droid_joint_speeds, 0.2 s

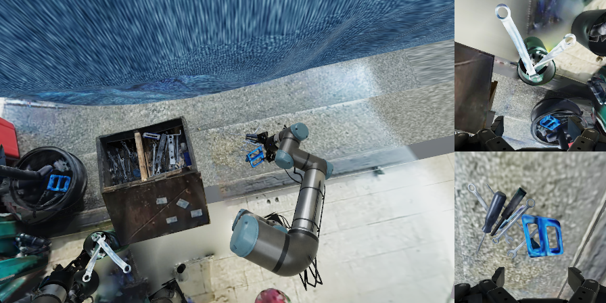R joints 33 -93 122 -105 -68 -142, 391 -481 138, 19 39 -90, -98 16 -14, 87. L joints 72 -127 112 -102 -81 -16, 373 370 421, 48 1 -87, 0 100 1, 87. Camera 220 -188 1347, 21 -12 -97, -53 -85 -1

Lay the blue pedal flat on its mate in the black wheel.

[-0.05, 0.16, -0.05, -0.04, -0.05, -0.17, 0.00, 0.00, 0.00, 0.00, 0.00, 0.00, 0.00, 0.00]
